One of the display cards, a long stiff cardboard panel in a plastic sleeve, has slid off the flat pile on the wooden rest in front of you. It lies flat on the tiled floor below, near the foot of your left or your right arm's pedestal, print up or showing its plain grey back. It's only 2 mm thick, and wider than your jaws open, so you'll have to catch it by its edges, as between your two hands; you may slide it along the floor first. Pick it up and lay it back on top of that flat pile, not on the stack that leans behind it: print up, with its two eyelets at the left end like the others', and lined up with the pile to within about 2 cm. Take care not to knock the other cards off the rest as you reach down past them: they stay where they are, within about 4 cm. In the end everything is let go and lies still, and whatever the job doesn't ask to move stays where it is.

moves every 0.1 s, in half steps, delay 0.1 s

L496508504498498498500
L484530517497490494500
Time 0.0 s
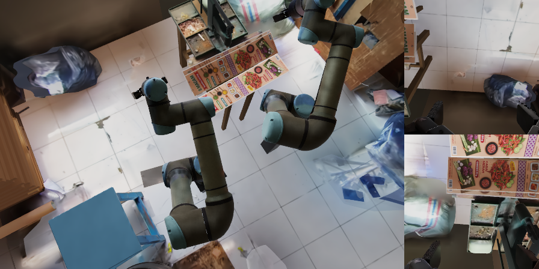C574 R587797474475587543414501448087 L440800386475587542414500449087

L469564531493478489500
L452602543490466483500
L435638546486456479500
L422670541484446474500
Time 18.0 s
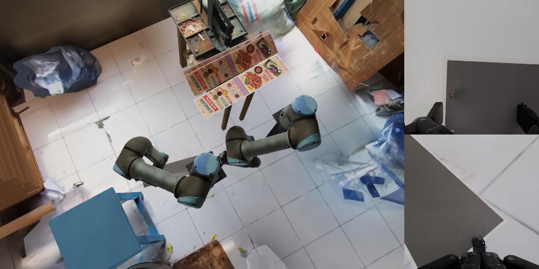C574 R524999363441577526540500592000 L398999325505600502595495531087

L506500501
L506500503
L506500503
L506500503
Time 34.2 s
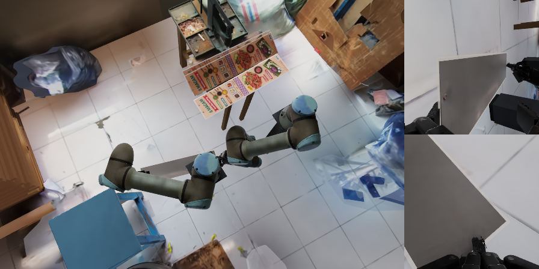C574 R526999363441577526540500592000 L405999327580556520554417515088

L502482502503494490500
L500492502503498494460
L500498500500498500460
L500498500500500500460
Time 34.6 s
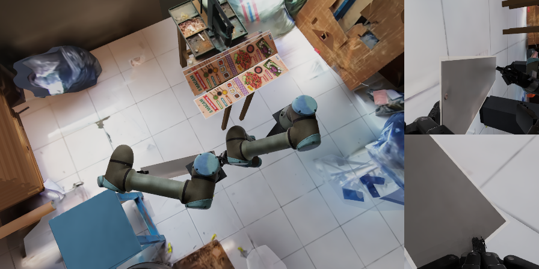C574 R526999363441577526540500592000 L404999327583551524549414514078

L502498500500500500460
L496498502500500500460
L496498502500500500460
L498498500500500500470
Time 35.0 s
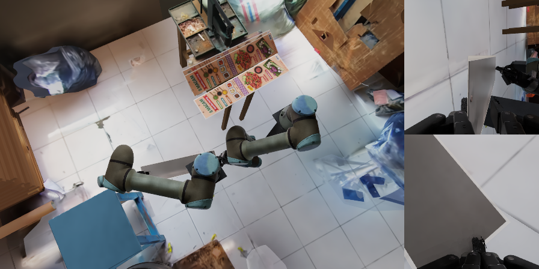C574 R526999363441577526540500592000 L405999327583551524549414515015

L500498500500500500485
R500492500 L500498500500500500490
R500486500 L500500500500500500490
R500484500 L500500500500500500490
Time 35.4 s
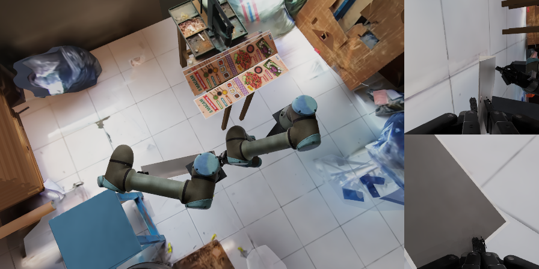C574 R525999363441577526540500592000 L405999327583551524549414515010

R500480500 L500494500
R500474500 L500488500
R500476500 L500486500
R500476500 L498482500
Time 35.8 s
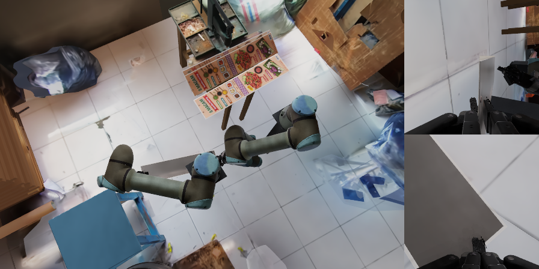C574 R525999363441577526540500592000 L405999327583551524549414515010

R500472500 L500478500
R500474500 L500478500
R500486500 L500488500
hold
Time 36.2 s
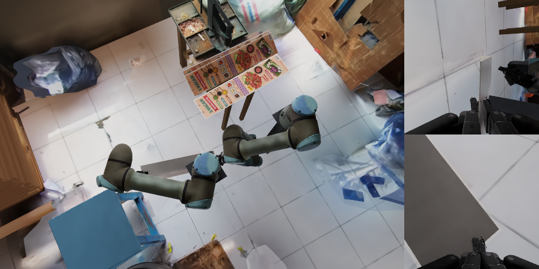C574 R525999363441577526540500592000 L405999327583551524549414515009

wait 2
L492494501502502502491
L469472505507506507491
L441438510513512511491
L410398515521518516491
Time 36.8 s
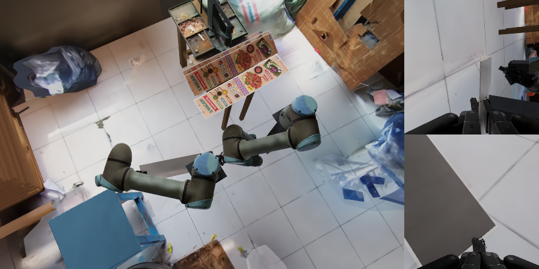C574 R525999363441577526540500592000 L400999328582553523552415510009

L390362519526524519492
L375330522532530523492
L369300525535536528493
L369270525539540532495
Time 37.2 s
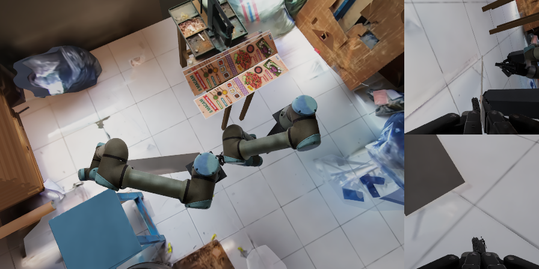C574 R525999363441577526540500592000 L378986331577560520563424484004

L381246522541544532500
L400226518541548532500
L420216514539552532500
L445210509539552532500
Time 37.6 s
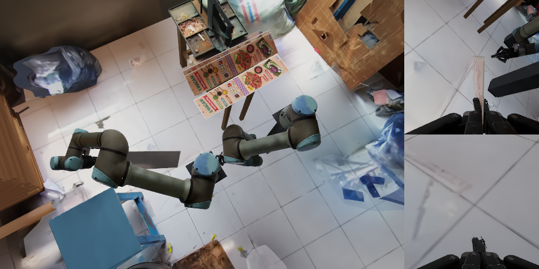C574 R525999363441577526540500592000 L358938335569571515566447447003

L468212503537552530497
L492222497535552530497
L511238493531552527497
L529260489528548527497
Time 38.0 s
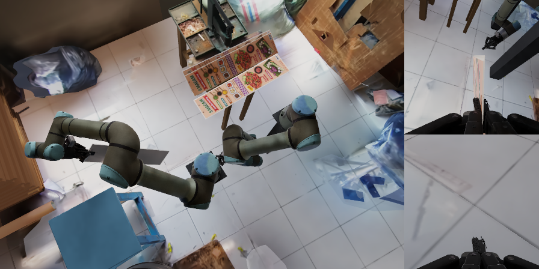C574 R525999363441577526540500592000 L354892335560579511554471421003

L540288486524544522497
L546320484520538520497
L544356486515532515497
L535394487511522511497
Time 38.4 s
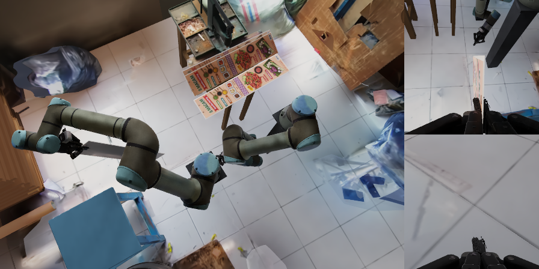C574 R525999363441577526540500592000 L362851332549587509531492405003

L525438492505514507497
L510474497502506502497
L504494498
hold
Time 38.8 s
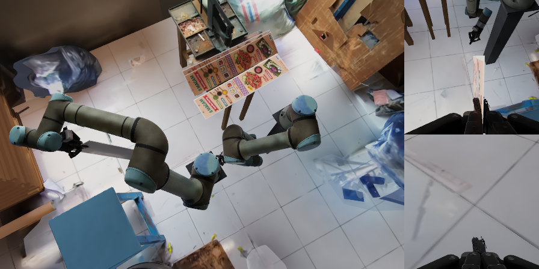C574 R525999363441577526540500592000 L365843331547588508526495403003

hold
hold
hold
L510494503504504498497
L541474512511512495497
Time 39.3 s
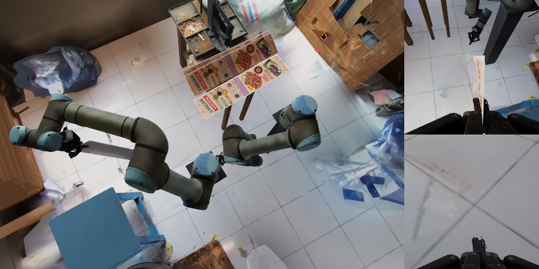C574 R525999363441577526540500592000 L365844331547588508525495403003

L586444523519522490497
L632416531527534487497
L666400532538542486497
L690392531544546484497
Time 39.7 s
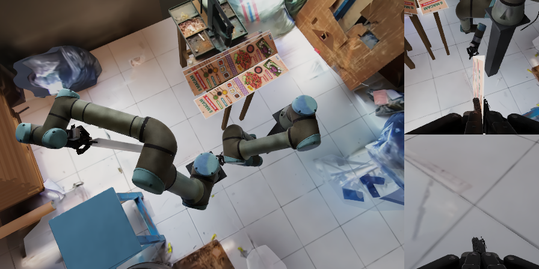C574 R525999363441577526540500592000 L386831336556582511507509401003

L704390526548546483497
L709396521550546483497
L702406512550542485497
L684422504545536488497
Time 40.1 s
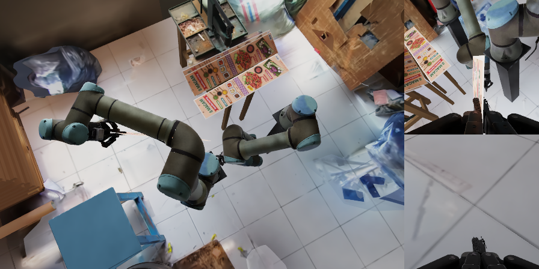C574 R525999363441577526540500592000 L419814339567572517484536408003

L657436499539528490497
L623454498531522493497
L577472497521514494497
L534490499508506497497
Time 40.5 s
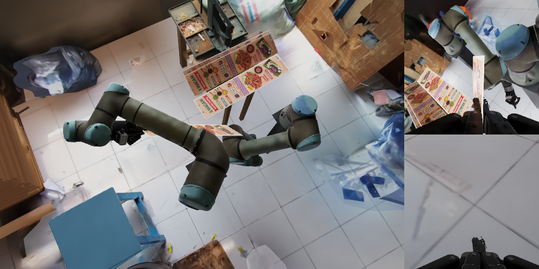C574 R525999363441577526540500592000 L447802339574563521471559424003

L508498499
hold
hold
hold
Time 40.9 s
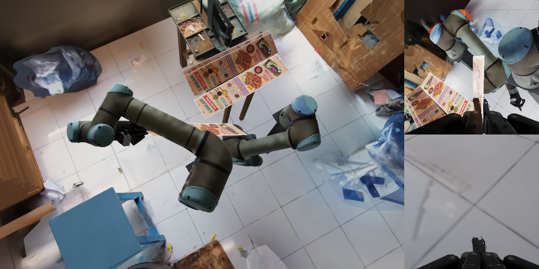C574 R525999363441577526540500592000 L448802339575563521471559425003

L499506506502502500497
L495520526509504495497
L493544554519508488497
L494570580528512481497
L500594600534514477497
L509614615541514474497
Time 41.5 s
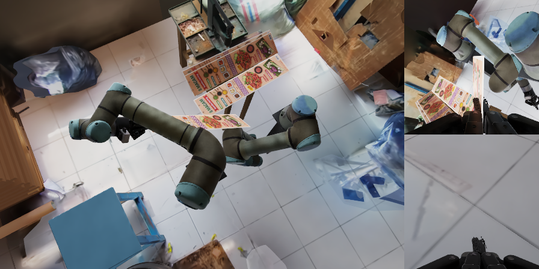C574 R525999363441577526540500592000 L448813352582551525473573437003

L522628625545512472497
L538640626547508472497
L552648622545502472497
L568652609545498474497
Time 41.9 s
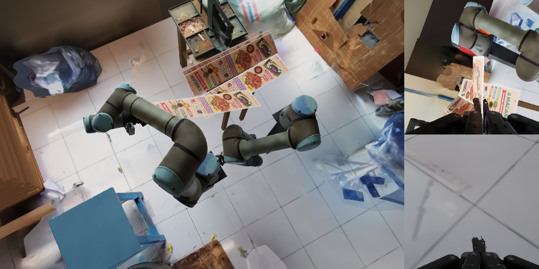C574 R525999363441577526540500592000 L453837374591528531485591463003

L579652594543494476497
L589648575538490482497
L593640557532486485497
L593628539527484491497
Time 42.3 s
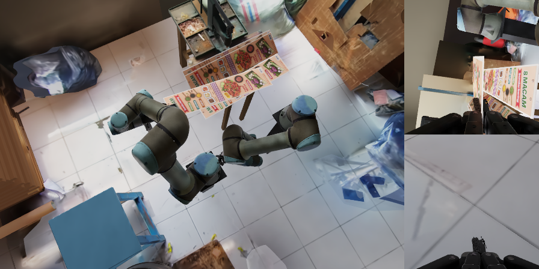C574 R525999363441577526540500592000 L469864389591507541498599486003

L586614523520484496497
L577596510516486500497
L564576500512488501497
L549556497510492501497
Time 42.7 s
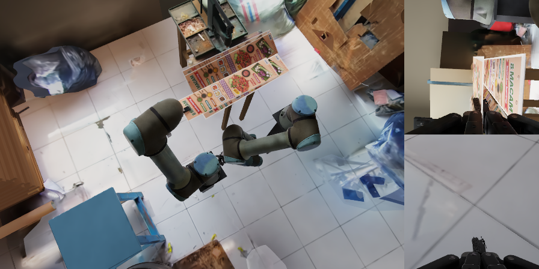C574 R525999363441577526540500592000 L483883392587501550500600498003

L528536497504494500497
L512516499
L504506500
L500502500
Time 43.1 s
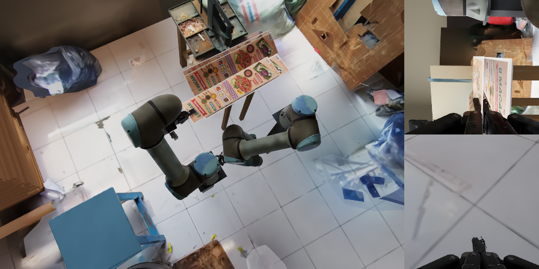C574 R525999363441577526540500592000 L487887392585500552500600500003

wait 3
L506506505
L511510509
L517514514
L519516514
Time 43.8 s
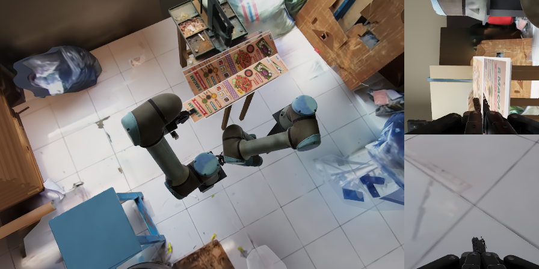C574 R525999363441577526540500592000 L488888393585500552500600500003

L517518512
L515520512
L513520509
L513522509
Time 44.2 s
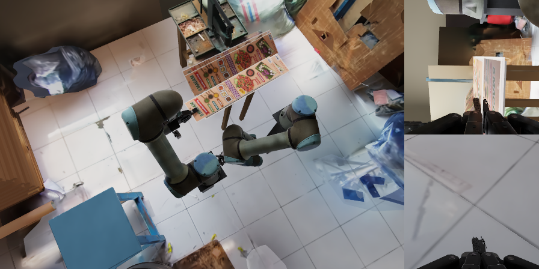C574 R525999363441577526540500592000 L491892395585500552500600500003

L511522507
L509524507
L506520503
L502516502
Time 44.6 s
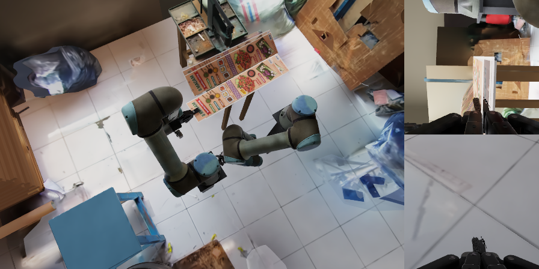C574 R525999363441577526540500592000 L493895396585500552500600499003

L500508500
L500506502
hold
hold
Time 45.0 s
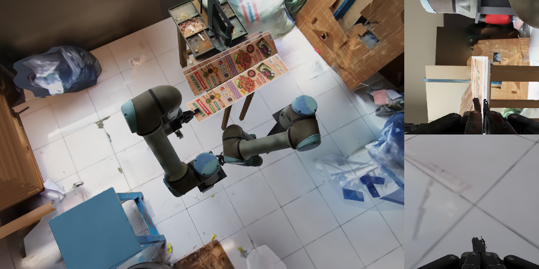C574 R525999363441577526540500592000 L493897396585500552500600499003

L500500500502500500514
L500500500502500500513
L500500500500500500513
hold
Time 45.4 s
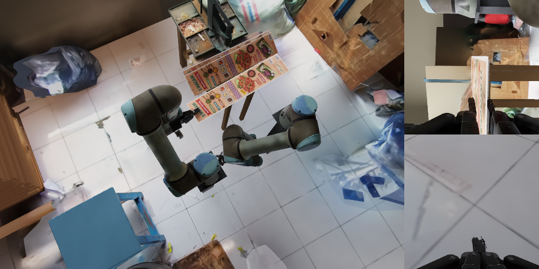C574 R525999363441577526540500592000 L493897396585500552500600500016

L490500495
L483500490
L474500483
L474500481
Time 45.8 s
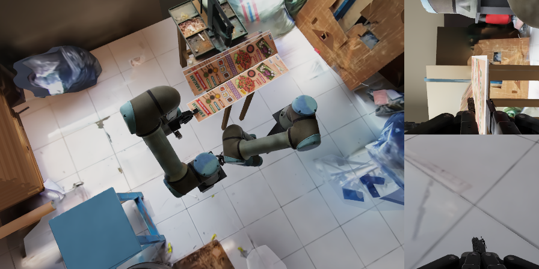C574 R525999363441577526540500592000 L491897395585500552500600500016

L472498481
L472498483
L474498483
L473500485
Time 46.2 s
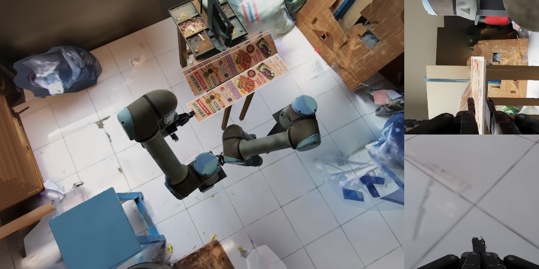C574 R525999363441577526540500592000 L486897392585500552500600499016

L481500488
L489500493
L496500498
hold
